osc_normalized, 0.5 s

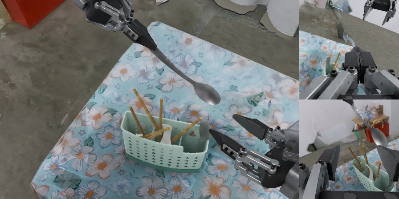R 469 -161 362, 25 95 -20, 91 -30 -27, 57. L 523 10 395, -2 -90 -43, -93 -14 33, 3. Camera 159 -217 868, 47 30 -83, 54 -84 0

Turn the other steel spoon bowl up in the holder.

[0.084, -0.053, 0.173, 0.219, 0.090, 0.153, 0.29, -0.116, 0.085, -0.057, -0.533, 0.027, 0.097, 1.00]
